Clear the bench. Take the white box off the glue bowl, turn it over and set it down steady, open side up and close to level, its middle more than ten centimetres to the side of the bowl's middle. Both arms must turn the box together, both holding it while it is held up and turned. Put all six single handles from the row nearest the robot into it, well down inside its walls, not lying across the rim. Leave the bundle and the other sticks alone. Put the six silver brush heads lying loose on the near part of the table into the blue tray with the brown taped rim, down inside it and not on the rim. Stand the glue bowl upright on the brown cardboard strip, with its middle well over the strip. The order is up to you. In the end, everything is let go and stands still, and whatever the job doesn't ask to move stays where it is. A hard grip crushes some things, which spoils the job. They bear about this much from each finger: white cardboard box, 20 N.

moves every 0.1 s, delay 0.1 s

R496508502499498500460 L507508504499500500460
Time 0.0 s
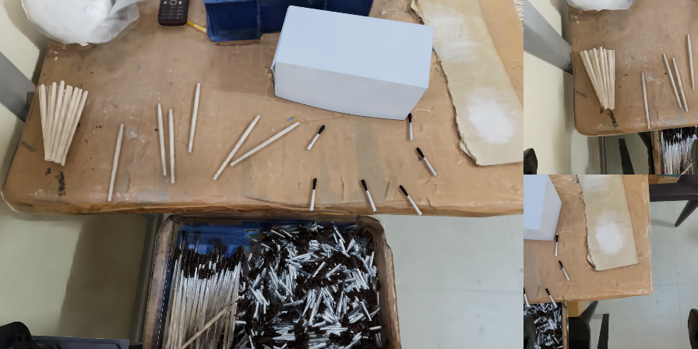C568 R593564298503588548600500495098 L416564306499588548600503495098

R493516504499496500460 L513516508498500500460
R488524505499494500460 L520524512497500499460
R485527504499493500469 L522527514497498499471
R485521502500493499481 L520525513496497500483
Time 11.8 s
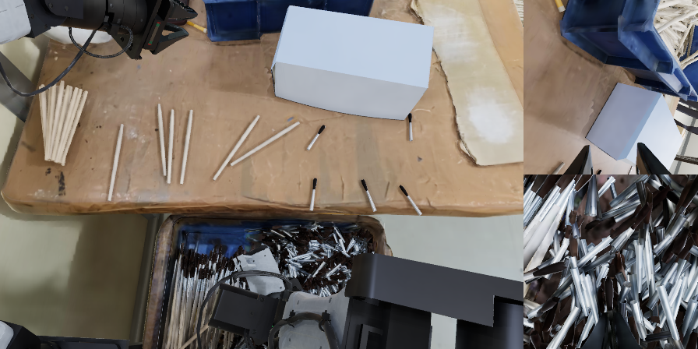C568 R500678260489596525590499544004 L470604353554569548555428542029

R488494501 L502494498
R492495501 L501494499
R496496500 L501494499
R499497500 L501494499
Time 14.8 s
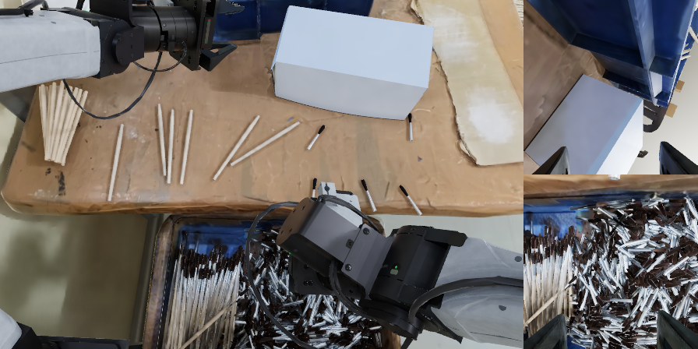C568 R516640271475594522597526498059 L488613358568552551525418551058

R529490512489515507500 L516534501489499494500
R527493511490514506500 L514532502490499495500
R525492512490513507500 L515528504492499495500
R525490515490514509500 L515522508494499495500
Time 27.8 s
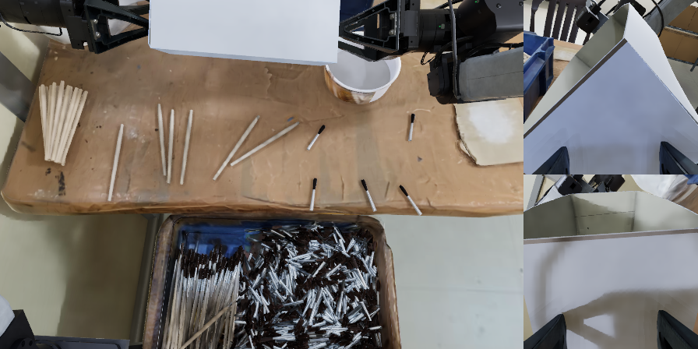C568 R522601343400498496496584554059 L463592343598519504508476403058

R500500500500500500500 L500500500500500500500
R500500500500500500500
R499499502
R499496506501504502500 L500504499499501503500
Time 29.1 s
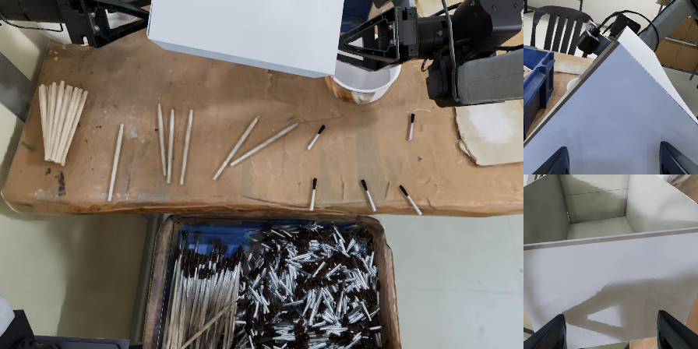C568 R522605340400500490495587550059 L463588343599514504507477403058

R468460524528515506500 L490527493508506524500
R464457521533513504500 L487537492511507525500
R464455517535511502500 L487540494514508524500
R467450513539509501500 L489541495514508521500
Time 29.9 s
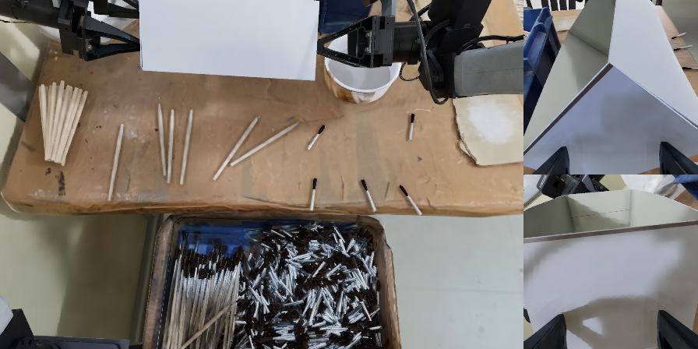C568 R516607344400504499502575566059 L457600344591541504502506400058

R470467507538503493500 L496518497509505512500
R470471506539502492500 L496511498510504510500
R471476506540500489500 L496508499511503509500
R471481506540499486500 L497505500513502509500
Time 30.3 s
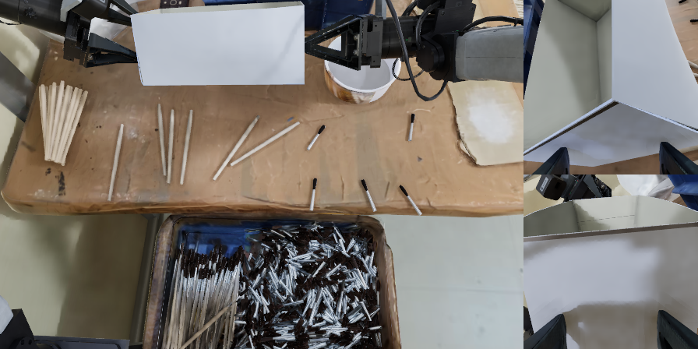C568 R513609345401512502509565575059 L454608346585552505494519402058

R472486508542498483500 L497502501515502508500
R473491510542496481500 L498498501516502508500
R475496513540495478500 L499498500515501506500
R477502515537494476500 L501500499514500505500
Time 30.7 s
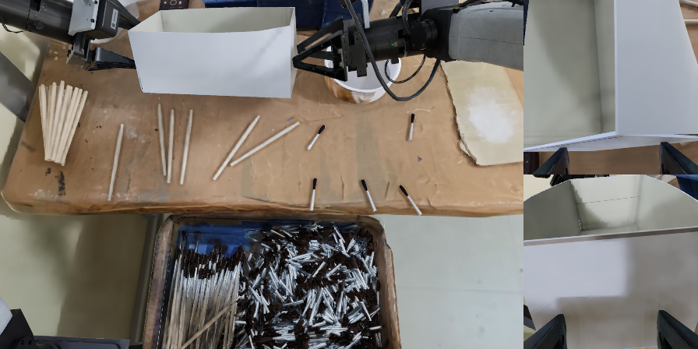C568 R510614344404529503517549585059 L450615350578560514489536408058

R479508517534494475500 L502504498511499504500
R481514518530493474500 L504507497510498504500
R483517520526494473500 L505509496509498503500
R485516522524494473500 L507510496507498502500
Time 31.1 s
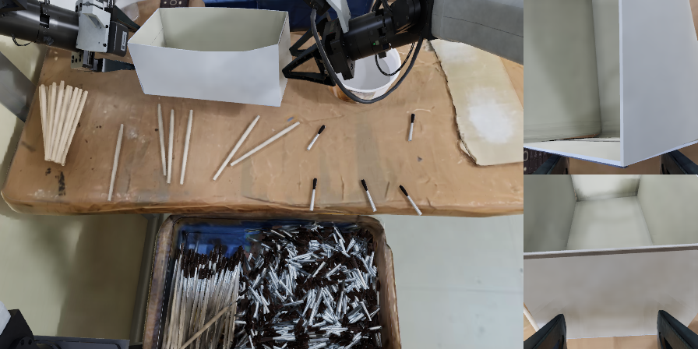C568 R507620346415552505522528594059 L447622354572564527485552416058

R489514523521495475500 L507513496505497500500
R492513523519496476500 L506517496504497500500
R495506518516497485500 L506514491499497498500
R496500515514497492500 L504514488495497498500
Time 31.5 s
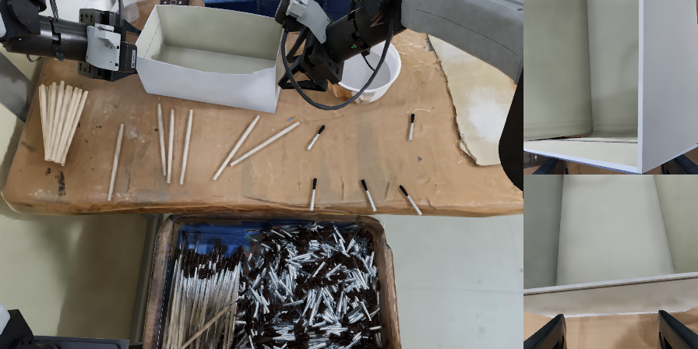C568 R506629349430571507522512597059 L446628358569562538484564425058

R497501513511498495500 L502514487493497497500
R499503511509499496500 L500516486492497497500
R506502514507501497500 L493514487491496497500
R513502517507503498500 L485514489491494497500
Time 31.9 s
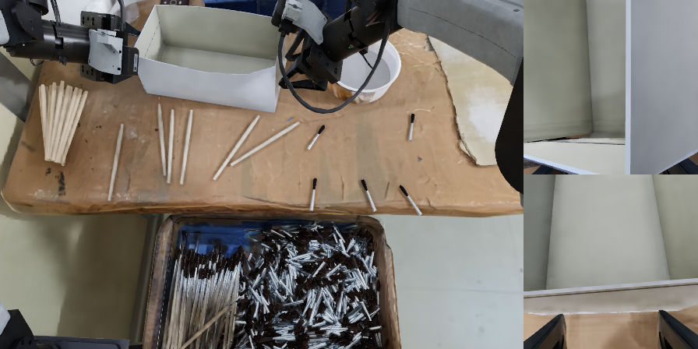C568 R506630350433573509521506598059 L446629358569561539484565426058

R520501519506505498500 L478513490492492497500
R525501521505506498500 L473513492492491498500
R526500519504506497500 L473513492492491498500
R532489515503506497500 L468502492492491500500
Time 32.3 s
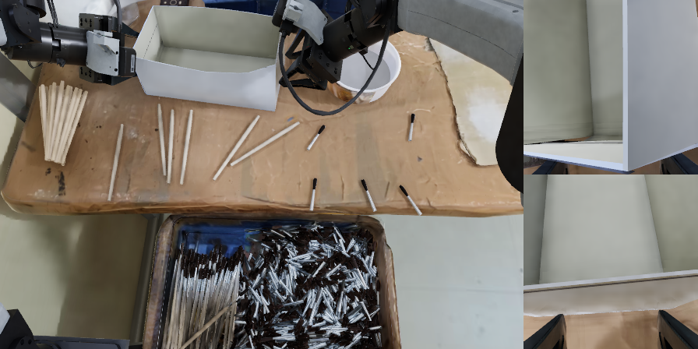C568 R507631351432573512521504598059 L446629358571559538485565426058

R537478512503505497500 L461492491492491501500
R534478511504505497500 L462491496495491503500
R530477516506505498500 L463490506501490505500
R528476518508505498500 L462491509502490507500
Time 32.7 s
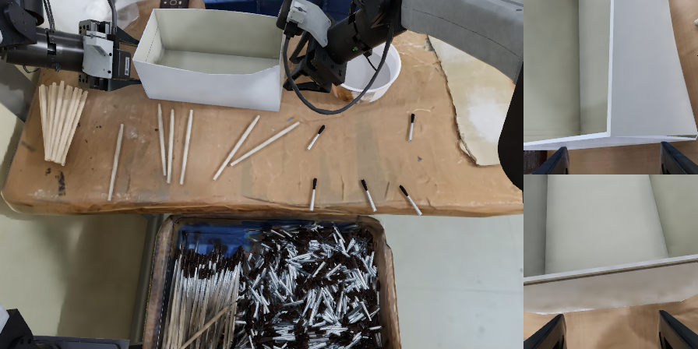C568 R508631350433574509521508598059 L447628353575559532488559420058

R527475518508505498500 L462493509501489507500
R527476518508505498500 L462493509502489508500
R527476518508505498500 L461494509501489508500
R524478515507504498500 L466495508501490508500
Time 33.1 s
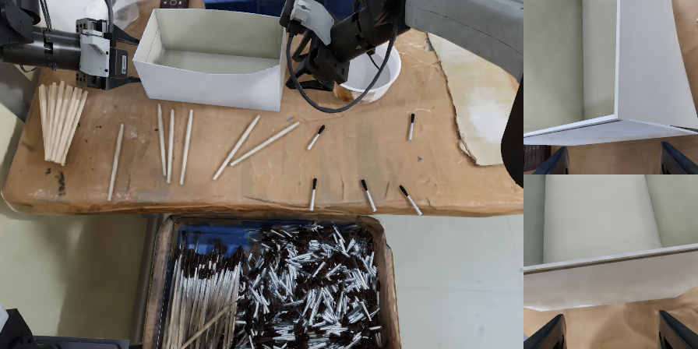C568 R510630351433573510522506597059 L444628354574558533489560421058

R515485510505503497500 L476495506501493507500
R506494504503501497500 L487498503500496506500
L494501502499497504500
L496503501
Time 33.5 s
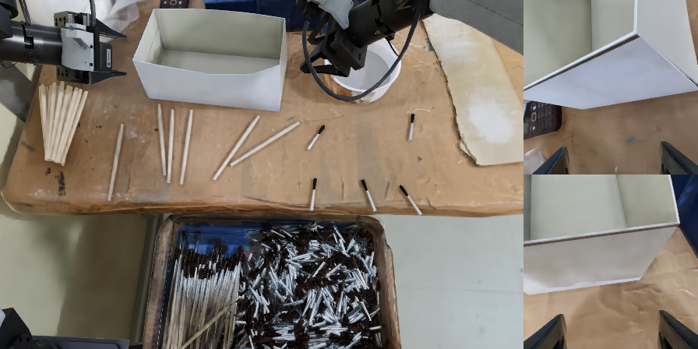C568 R516625354434573516525501597059 L438626355569561539491561421058

L498502500
R498500500
hold
hold
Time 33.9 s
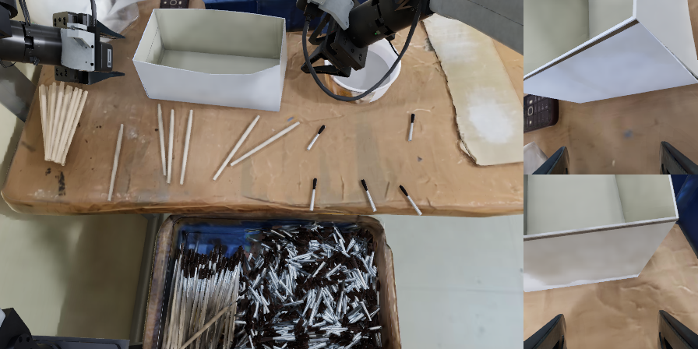C568 R516625354435574517525500597059 L437627356567563539491560421058

R498496493497504499469 L503492493497498500470
R497493485495508497469 L505485487494495501470
R499491474493513495486 L507475480490492503487
R499489468492516493500 L510474472486490503500
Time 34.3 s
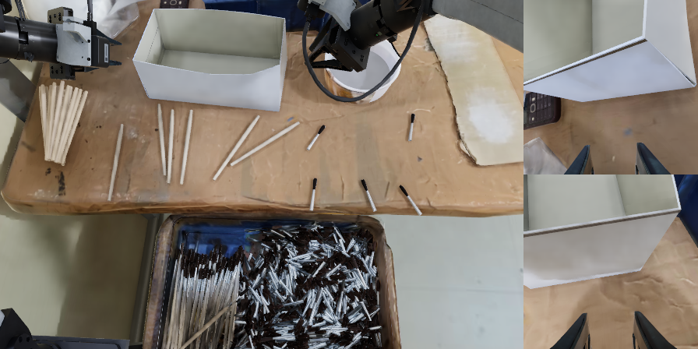C568 R517625352437576517529502596029 L437622354565565540493557418028

R499493475493514495500 L511487476487492502500
R503499477493516494500 L517493474486491502500
R508505474492518494500 L521497470483489503500
R508508476492515494500 L520499472484490502500
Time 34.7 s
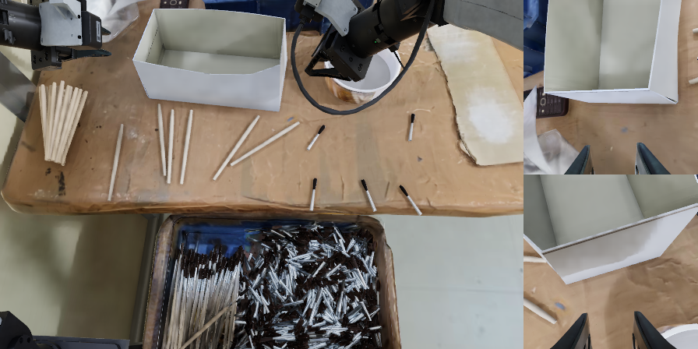C568 R517620344445580521542505591029 L439612348559570539500549413028

R508505475493516495500 L525498475486489503500
R510505474493517494500 L529503473485487502500
R510506474493516495500 L530509473485488502500
R509506475494516495500 L532512474485486502500
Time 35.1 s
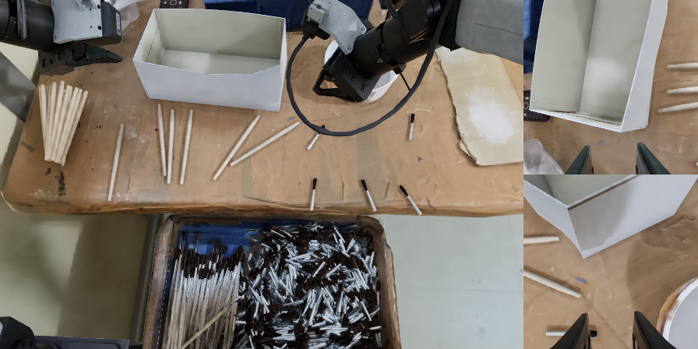C568 R520621335453585523555508583029 L447606341553576537508539408028

R511508474494516495500 L533516474484485503500
R511510474494516494500 L534518474485485503500
R512509474495516494500 L535519476486485502500
R512510473495517494500 L534521478487484502500
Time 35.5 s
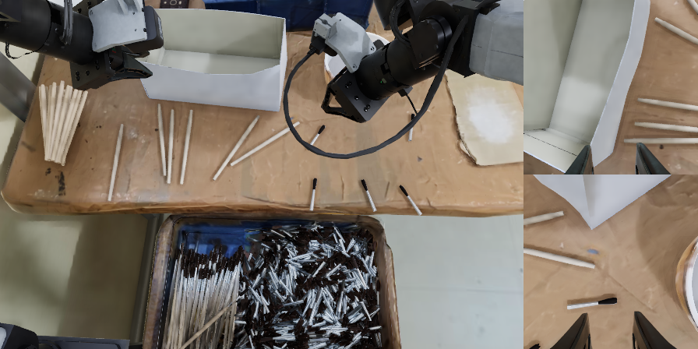C568 R524621327461589524566509575029 L458606333547581534519528406028

R513510473495517495500 L534522479487485503500
R513510474495517495500 L535525479487485503500
R513511473495517495500 L534527481488485503500
R513512473495517494500 L534529481489485503500
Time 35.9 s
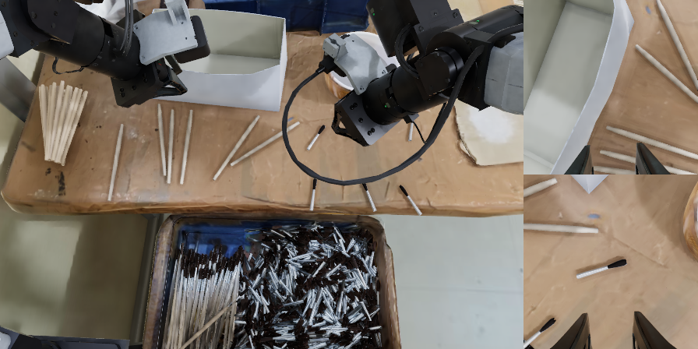C568 R528622318469592525577508564029 L471609328542585531530519407028

R513513471495517494500 L534534481488485503500
R515514471495518493500 L533539481488485503500
R516514469495518493500 L532544482487485504500
R517516469495519493500 L531550481486486504500
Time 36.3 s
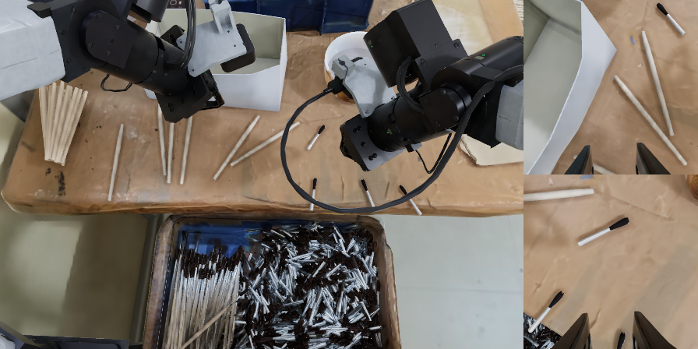C568 R531624309477594526585507552029 L484611323539587531541513410028

R518517468495519493500 L531551481487486504500
R517517470495518493500 L528546483489487504500
R515521474496516494500 L522547485491489504500
R513523480497514495500 L516546488493491504500
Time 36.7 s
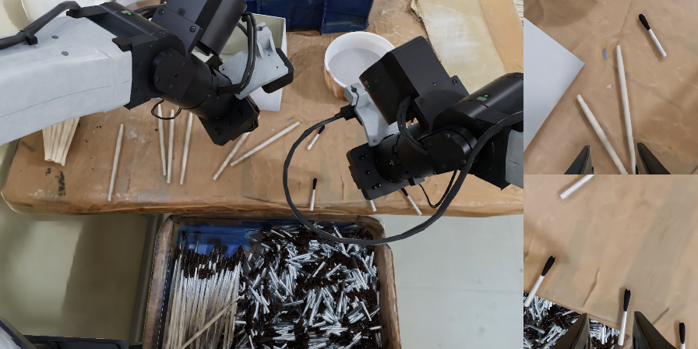C568 R535627300486596524592504538029 L495620319536589527552505415028

R512523484498512495500 L510544489493493505500
R508522490499508496500 L503545488493496506500
R505521494500505497500 L499543490495498506500
R505520495500503498500 L497541490496500505500
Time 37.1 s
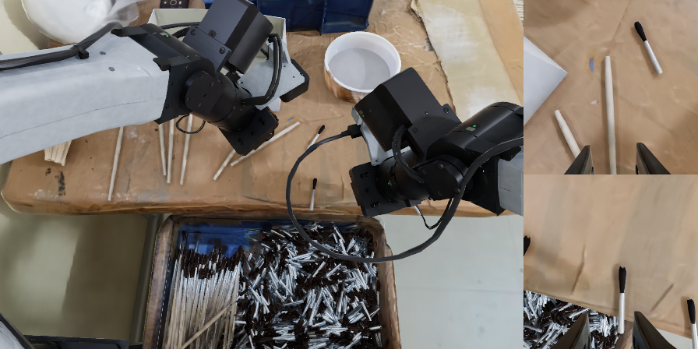C568 R537632296490597524596502529029 L499626318535590527558502418028

R505521494498502497500 L496540488496501506500
R505519494498502496500 L496536488496501506500
R505518496497502497500 L496534490496501506500
R505521497497501497500 L497533493496502505500
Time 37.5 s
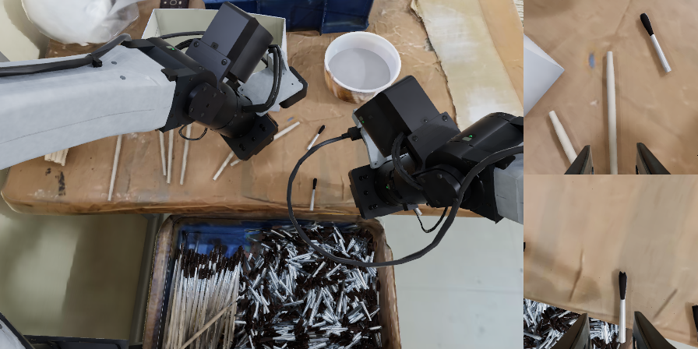C568 R537634296490596526596503528029 L499629318535590527558502419028

R506523497496501497500 L496534494496502505500
R506524497496501497500 L495534495496502505500
R506521495496501497500 L495531495496502505500
R506518494496501497500 L495529493496502505500
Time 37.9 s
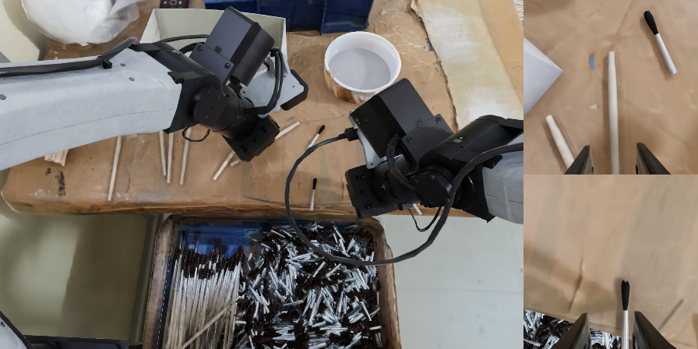C568 R537636297490596526596503528029 L499631319534590527559502419028

R506516494496501497500 L496526493496502504500
R506516494496501497500 L496525493497502504500
R506515494496501497500 L496524493497502504500
R506515494496501497500 L495525493497502504500
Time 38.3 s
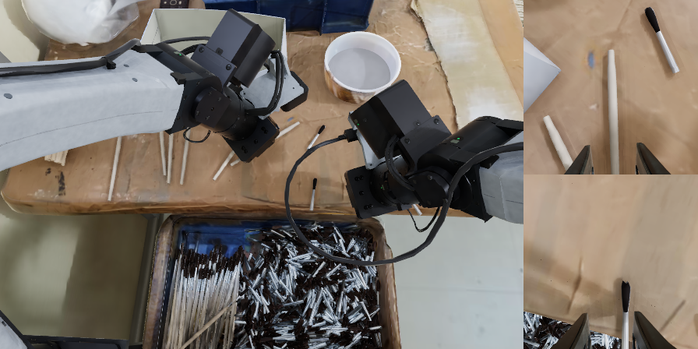C568 R537637297490596525596502528029 L499632319534590527559502419028

R506512495497501498500 L494522492496502504500
R504507498 L496514495498502503500
R503504499 L499505498
R503504499
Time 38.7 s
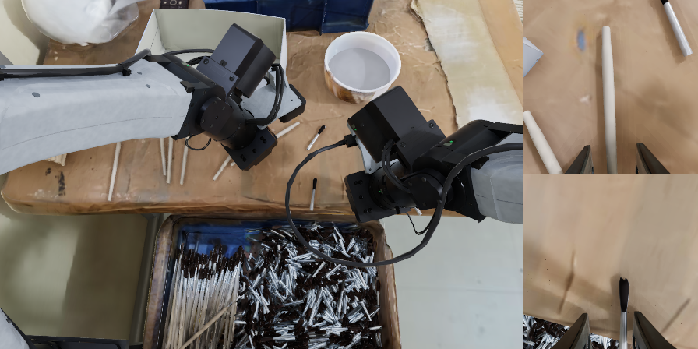C568 R537639296491597523596502528029 L498638317532592523558501418028

R503504498
R503504498
R503504498
R503504498
R503504498
R503504498
R503504498
R503504498
R503504498
R503504498499500499471 L499501499500500501471
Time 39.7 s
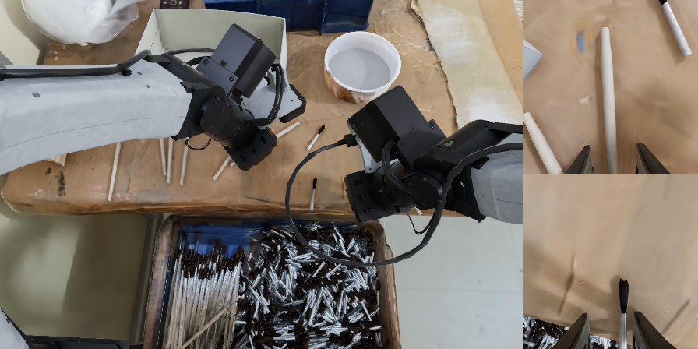C568 R537639296491597524596502528029 L498638317532592524557502418028

R503504498499500499471 L499501499500500501471
R500504496498499500491 L500501498499500500492
R500504495 L500501499499500500495
R500504495 L500501499499500500495
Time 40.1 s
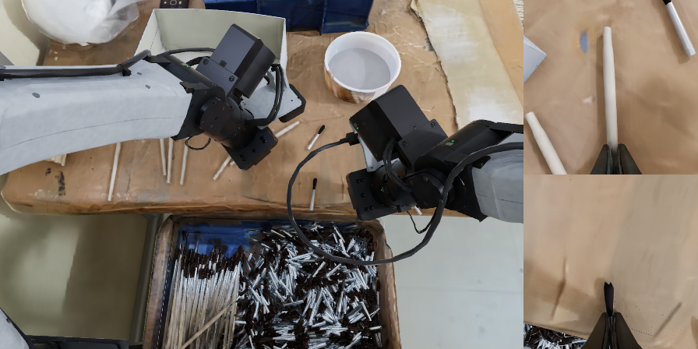C568 R538639297493597525596500527004 L498638318531592525557503418006

R500504495 L500501499499500500495
R497485500500499501497 L502478502501501498495
R494466504503499503497 L504456505504501496495
R488458498504498503497 L500440505504504496495
R479451495506497504497 L499427509507507495495
R469459489507496505497 L499422520509510493495
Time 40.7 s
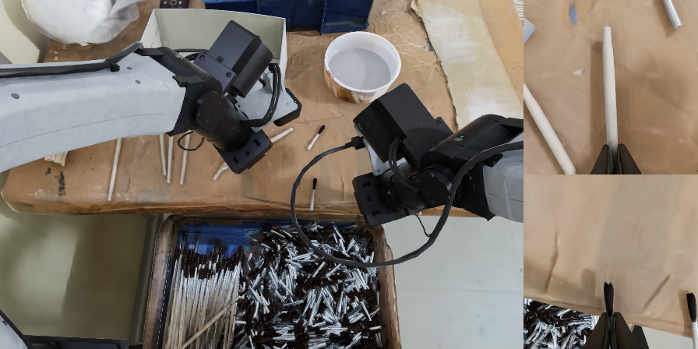C568 R540636293496598520596499528004 L495634314527594519556501417006

R462470482506496504497 L496424525508511492495
R465479480504498503497 L496434524507511493495
R466487481504499502497 L495439525507512494495
R465492484504500502497 L495441527506512494495
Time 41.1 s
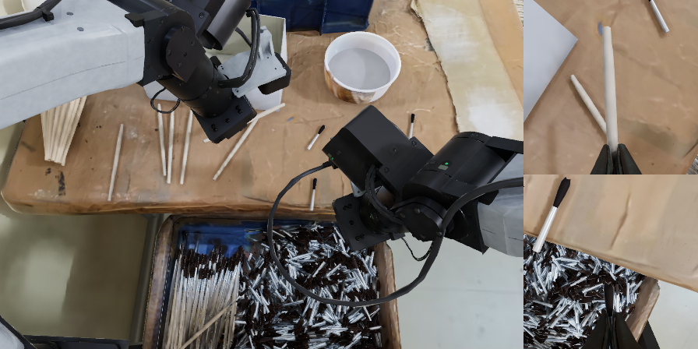C568 R531632284494598519594499534004 L490620318528594517549501413006

R465497483503500501497 L495445530506512494495
R465505484503501501497 L494456533505512495495
R464509486504501502497 L493467532503512496495
R465510487504501502497 L493471532503511496495
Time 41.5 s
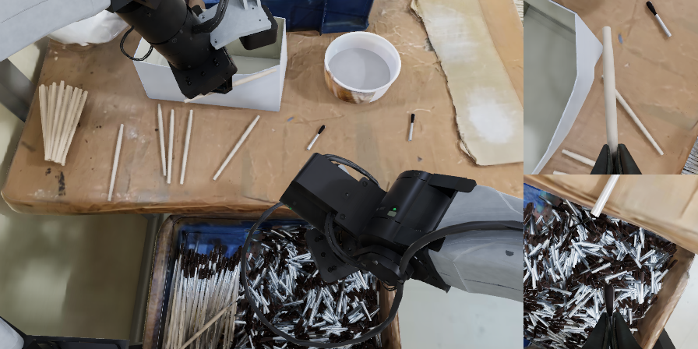C568 R523637275495598517593498538004 L486607326531594515541501409006

R468513487503500501497 L493474534504511495495
R467516487503500502497 L493476536504511495495
R468514489503500503497 L494480534504510495495
R468516489503500503497 L495492534504510495495
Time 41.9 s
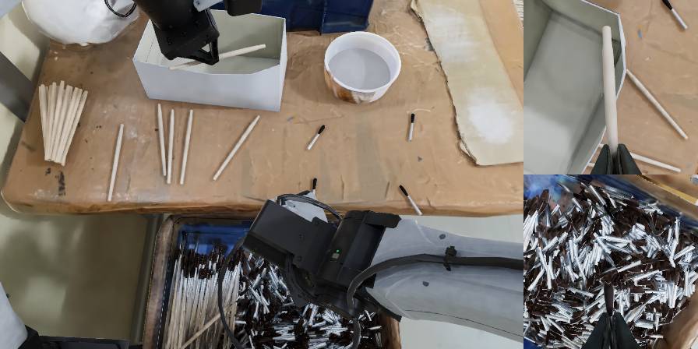C568 R515645269496598517592497540004 L481603336531594510533500406006

R467518489503500503497 L496502533503511495495
R467518490503499503497 L497507531502510495495
R466518493503499503497 L498515527501509495495
R464518495503499504497 L500519524502508495495
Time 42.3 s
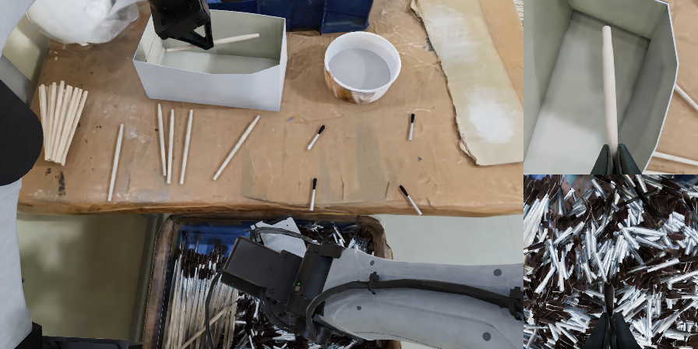C568 R509656264497599516591496541004 L479609345533594507525498403006

R464519496503499504497 L502520521502507495495
R465520496503499504497 L503522519501506495495
R466519498503499505497 L503520519502505494495
R468516499503499505497 L503516518503504494495
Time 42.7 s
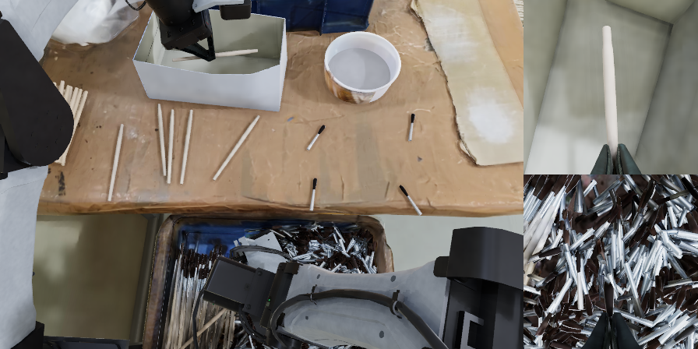C568 R502666261496599516590497543004 L478621350533594500519494402006

R472510500502499504497 L503507516504503494495
R474505501502499504497 L504504513504503495495
R474502501502499505497 L504502512504502495495
R474501500502499505497 L504502511503502495495
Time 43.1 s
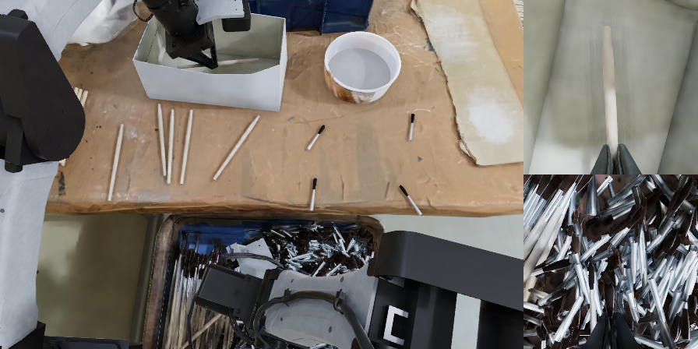C568 R499673261496599515590497543004 L478628352534594500516494401006

R476501500502499504497 L503502509502501495495
R477500500502499504497 L502503508501501495495
R477499500502499505497 L502501509502501495495
R477498499502499505497 L502501508502501496495
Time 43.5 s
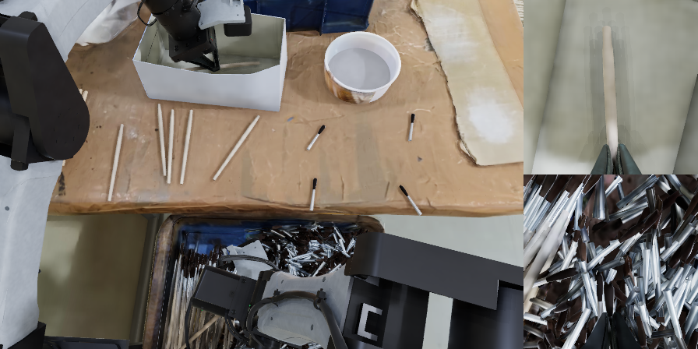C568 R498676261496599515590497543004 L478632353534594499514494401006

R477498499502498504497 L502501509502501496495
R478497499502498504497 L502499507501500496495
R479495500502499505497 L502496508502500496495
R480493500502499504497 L503492508503500495495
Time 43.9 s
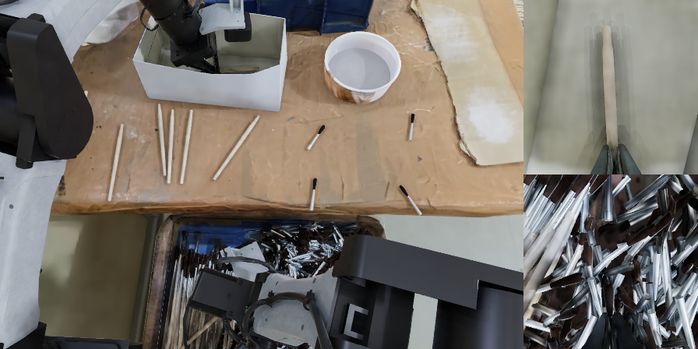C568 R497678261495599516590497544004 L478635353534594498513493401006

R482493500501499504497 L503489509503500495495
R482493500501499504497 L502489508503500495495
R483493499501499504497 L502489507503500496495
R486494499501499503497 L502490506502500496495
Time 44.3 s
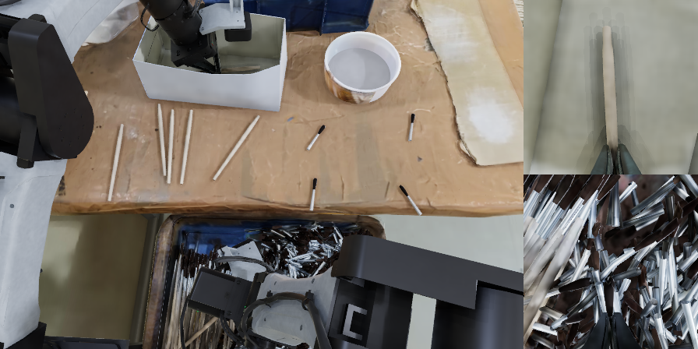C568 R495677261494598516590499544004 L478635354535593498513493401006

R491496499 L503491506502500497495
R496498500 L502494503
R499499500
L499504498
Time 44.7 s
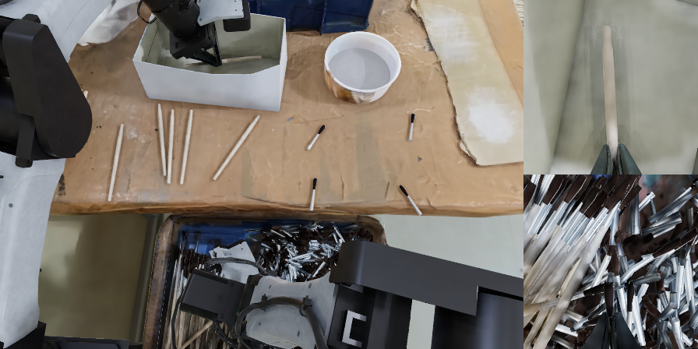C568 R492676261491598517590500545004 L479632356539592502513496401006

L499504498
L499503498
L499502499
hold
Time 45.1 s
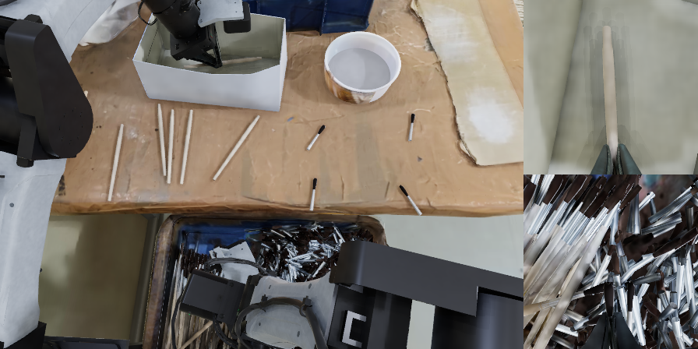C568 R492676261491598517590500544004 L479632356539592501513496401006

hold
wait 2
R500498501500500500525 L499499500500500501525
R500496501500500500525 L499497500500500501525
R507485502501500500516 L501484501502497500516
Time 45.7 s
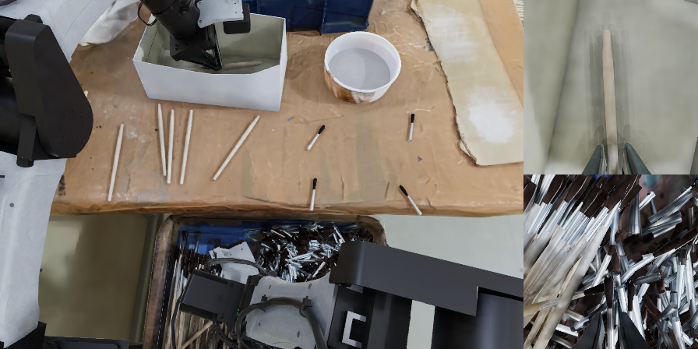C568 R492676261491598517590500545019 L479632355538592500513494401021

R514474503 L503472503504495500500
R525458505502499501500 L505455499505491500500
R533448508502498502500 L507438497507487500500
R539446514503498502500 L509426487509482501500
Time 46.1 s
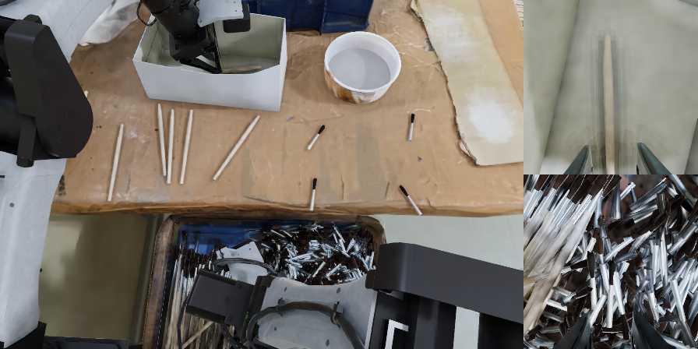C568 R497669259493598516589499545027 L478630355538592500517493402029

R544448519503498501500 L512424476508479501500
R542457519 L514441470506479501500
R538465518502497501500 L512460469503480501500
R536471517 L507475469501480502500
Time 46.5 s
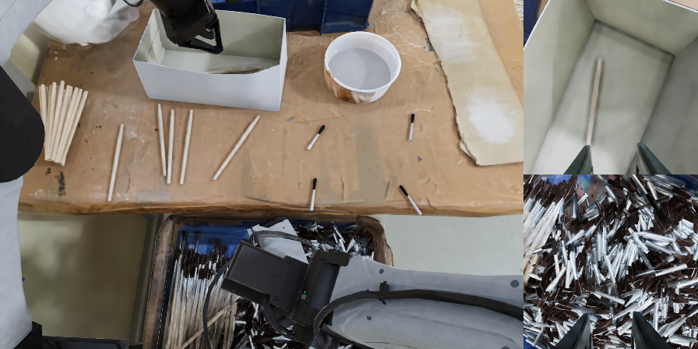C568 R509652264491598518589499545027 L481612349537592513534500406029

R537474517 L505483468501480502500
R537476517500497500500 L505483467502480502500
R536477517499497501500 L505481465503480501500
R526486510499496501500 L503481477504485500500
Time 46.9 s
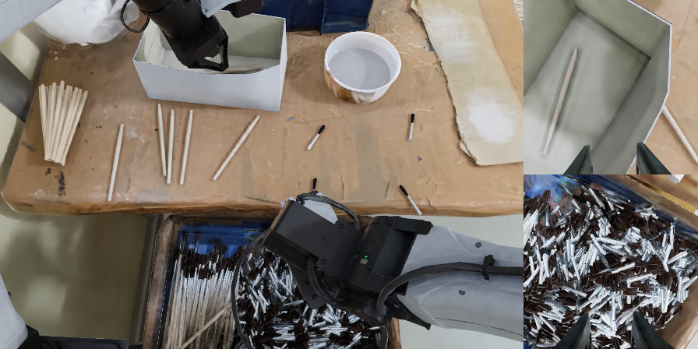C568 R520642271492598520590499544027 L483611339532593517549499413029

R525487510499496501500 L502489478503485500500
R531488510498496500500 L502498477503483500500
R537483515499497501500 L503504469502482501500
R526488510500496501500 L503497477503486500500
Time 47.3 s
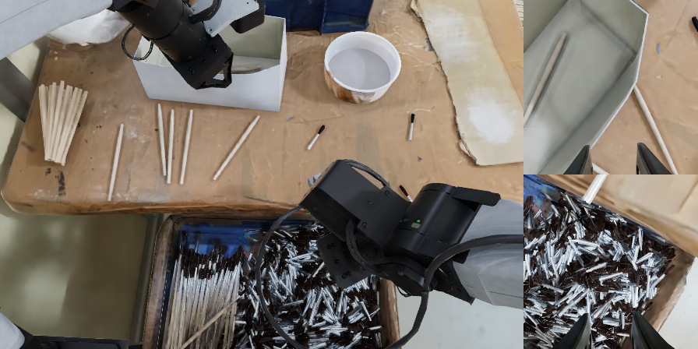C568 R528637276492598519590499544027 L484612331529593521560499420029

R525491510500495502500 L502500480504485500500
R531493513499496501500 L501506481505483500500
R538491517499497501500 L502514473504481500500
R526494511500496501500 L501507480503485500500
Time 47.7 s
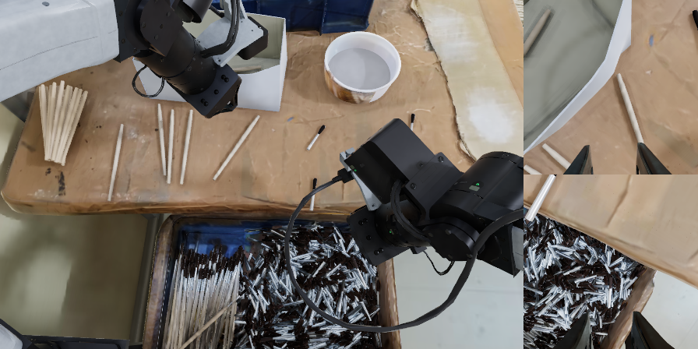C568 R537632283491598520590500543027 L486617324526593525570500428029

R523496512500494502500 L499508482503485500500
R527496516500495503500 L499511485505484499500
R532495520501496503500 L500516480504484500500
R527500518502495503500 L500518481504485500500
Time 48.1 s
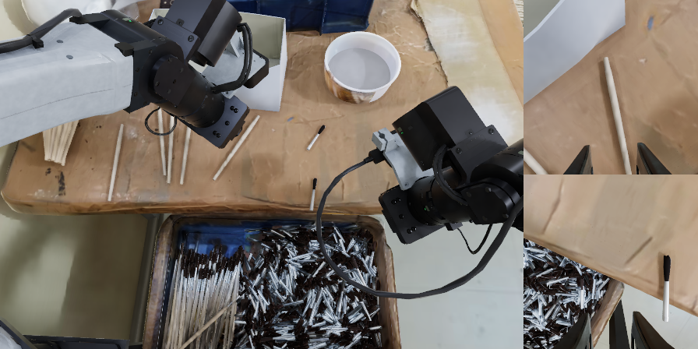C568 R548632288491598519591500543027 L486625318523593528578500437029

R520504516502494504500 L499515487505487499500
R514506513502494504500 L498511491505489499500
R508513505500495502500 L497508494504492500500
R503517499499496502500 L499506497504494500500
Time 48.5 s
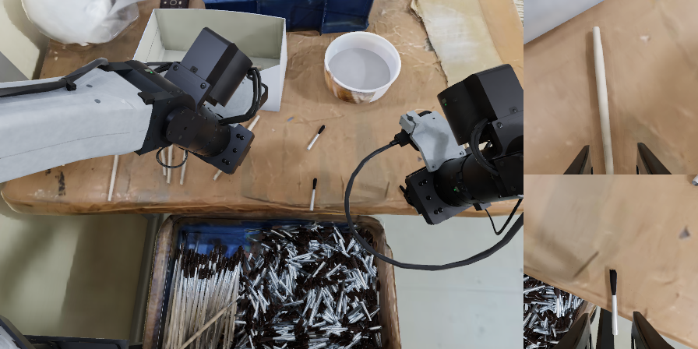C568 R554632295489597522590500544027 L486633314520593530584500445029

R502519494498497502500 L499506498504496500500
R504519491496498501500 L498508497503497501500
R504515492497499501500 L498507495502498502500
R502514495 L498508497502498502500
